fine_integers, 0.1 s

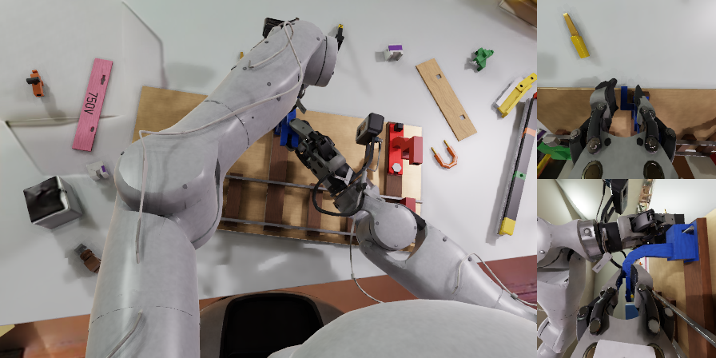R 431 40 134, 80 60 -3, -3 -1 -100, 13. L 532 60 34, 19 2 -98, -14 -99 -5, 28. Camera 155 195 868, 23 -14 -96, -3 -99 14
43100,3986,13358,-14720,7396,-7054,1294,53246,5971,3399,-30863,2210,-2861,2771

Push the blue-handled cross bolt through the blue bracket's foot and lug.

43081,4012,13363,-14716,7402,-7061,0,53547,6248,3548,-30818,2148,-2958,2838
